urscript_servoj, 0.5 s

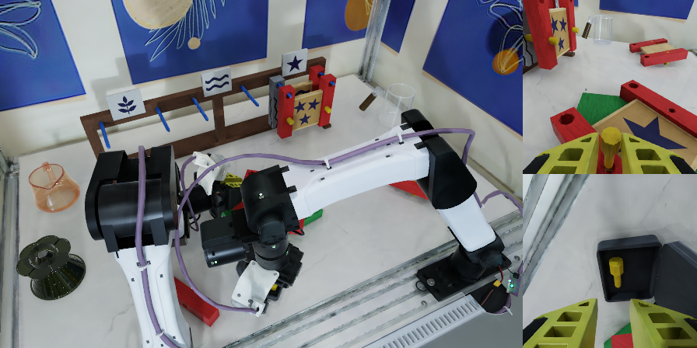R joints 78 128 111 -80 9 -50, 117 84 72, 13 -14 -98, 79 62 1, 21. L joints -14 109 37 55 64 13, 333 65 100, 18 -97 -15, -98 -20 7, 14. Camera -200 257 693, 65 -29 -70, -41 -91 0
servoj([1.3550, 2.2274, 1.9358, -1.3918, 0.1645, -0.8690]) # right
rq_move(196) # right
servoj([-0.2393, 1.9096, 0.6416, 0.9604, 1.1193, 0.2344]) # left
rq_move(216) # left

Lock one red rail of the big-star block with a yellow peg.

servoj([-0.2436, 1.9494, 0.6345, 1.0046, 1.1137, 0.2351]) # left
rq_move(233) # left
